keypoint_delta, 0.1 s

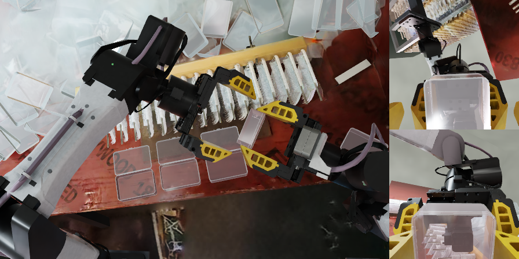R 23 640 218, -90 -28 34, 41 -27 87, 58. L -7 666 242, 86 42 -31, 45 -29 85, 94. Camera 933, -11 94 33, 99 12 0

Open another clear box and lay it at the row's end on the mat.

R500495500508493515499500492 L511505495502503503499496492
